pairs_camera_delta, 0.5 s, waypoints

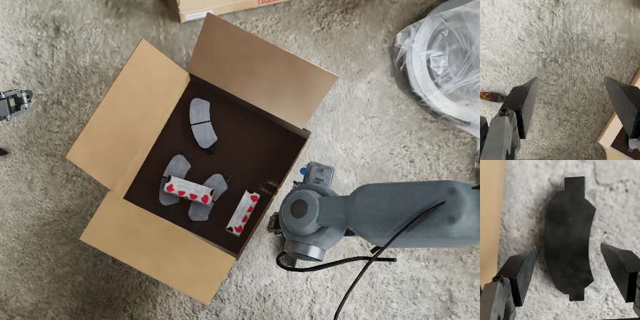R 101 134 1309, 0 19 98, 96 27 -5, 61. L -363 -100 1148, 13 -27 95, 98 -13 -17, 60. Camera 1331, 0 -19 -98

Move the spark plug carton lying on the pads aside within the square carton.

R: position x=+0 y=-15 z=-91 rotation rx=-0.2 ry=+0.0 rz=-0.2 grip=+2 | L: position x=+0 y=+0 z=+0 rotation rx=+0.0 ry=+0.1 rz=+0.0 grip=-1
